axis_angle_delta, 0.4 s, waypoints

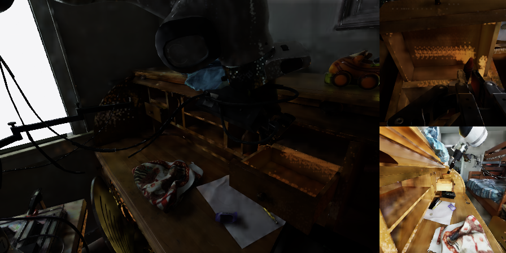R 660 -79 314, 43 13 -90, -24 97 2, 10. Camera 369 -393 521, 28 88 -39, 94 -33 -7

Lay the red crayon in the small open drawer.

position: 3.6 -4.1 -2.5; rotation: 1.00 -0.04 -0.03 1.2; gripper: 0.0
